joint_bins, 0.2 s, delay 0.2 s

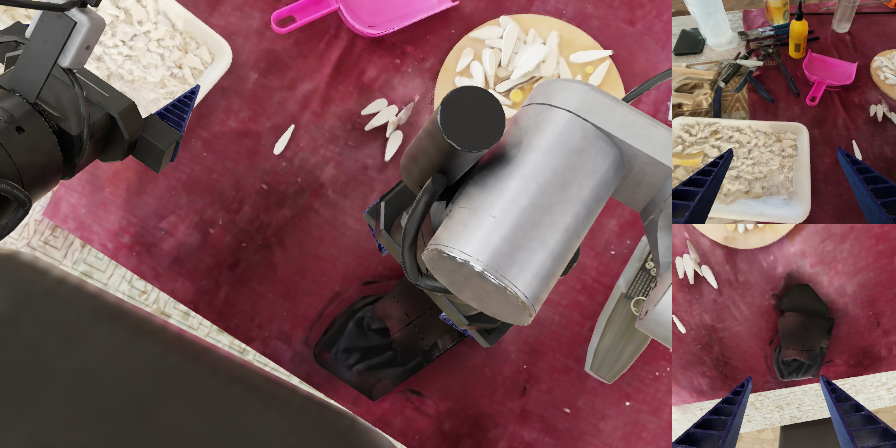R joints -69 -48 71 -115 -74 78 13, 268 -77 114, -2 9 -100, -37 -93 -8, 69. L joints 26 12 -6 -134 13 45 96, 342 217 108, 81 -13 -58, -17 -99 -1, 103. Camera 151 -57 876, 17 8 -98, 43 -90 0

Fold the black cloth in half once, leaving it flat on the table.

done
